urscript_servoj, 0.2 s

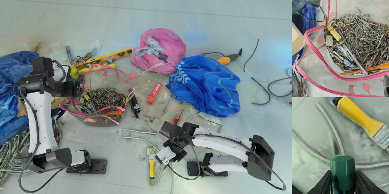R joints 63 70 44 -59 -22 -68, 34 -107 83, -29 25 -92, 74 67 -5, 29. L joints 14 76 98 -83 7 12, 275 358 307, 49 0 -87, 0 -100 1, 98. Camera -151 0 956, 52 1 -85, 2 -100 0
servoj([1.0909, 1.2158, 0.7651, -1.0293, -0.3830, -1.1819]) # right
rq_move(179) # right
servoj([0.2406, 1.3305, 1.7048, -1.4453, 0.1190, 0.2066]) # left
rq_move(0) # left

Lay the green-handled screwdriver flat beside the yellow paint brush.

servoj([1.3376, 1.3560, 0.7780, -1.0150, -0.4895, -1.4487]) # right
rq_move(255) # right
